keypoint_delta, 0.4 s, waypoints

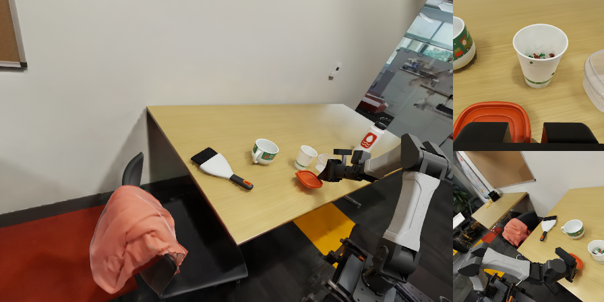R 640 584 833, -33 58 75, 92 3 38, 6. Camera 645, 17 55 82, 96 -29 0

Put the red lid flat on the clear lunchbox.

R495418494549487530540486517
